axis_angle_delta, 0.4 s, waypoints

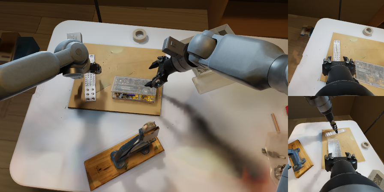R 591 -10 98, 14 54 -83, 98 -17 5, 72. L 626 230 41, 34 6 -94, 16 -99 0, 66. Camera 121 -19 925, 43 2 -90, 5 -100 0

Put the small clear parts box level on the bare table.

right position: -1.8 2.2 -1.0; rotation: -0.94 -0.29 0.18 7.3; gripper: 10.3
left position: 0.0 0.0 0.0; gripper: 6.4
